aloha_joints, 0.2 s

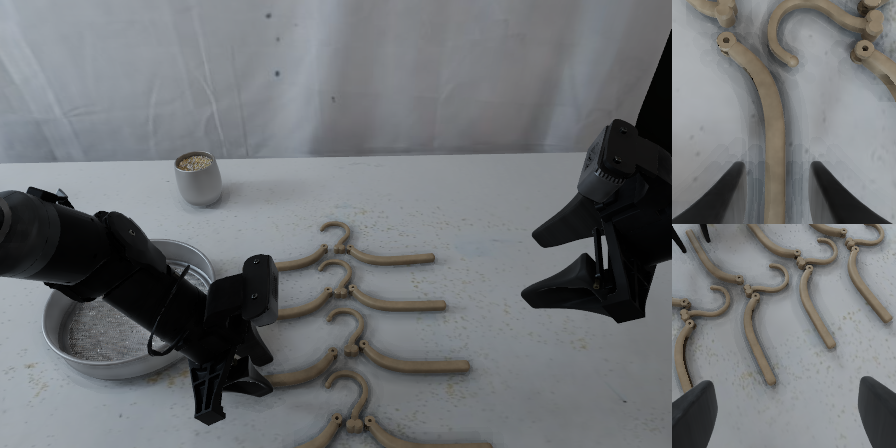R joints -11 83 -52 46 61 -100, 301 -215 184, 31 58 -76, 90 -42 5, 78. L joints -26 107 -54 -52 36 105, 291 66 31, 3 -50 -87, -100 -8 1, 31. Camera 2 -16 485, 77 -1 -64, -2 -100 -1
[-0.448, 1.874, -0.941, -0.909, 0.637, 1.826, 0.31, -0.191, 1.450, -0.912, 0.806, 1.072, -1.747, 0.79]

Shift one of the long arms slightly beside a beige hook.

[-0.478, 1.936, -0.944, -0.984, 0.587, 1.888, 0.31, -0.191, 1.450, -0.912, 0.806, 1.072, -1.747, 0.80]
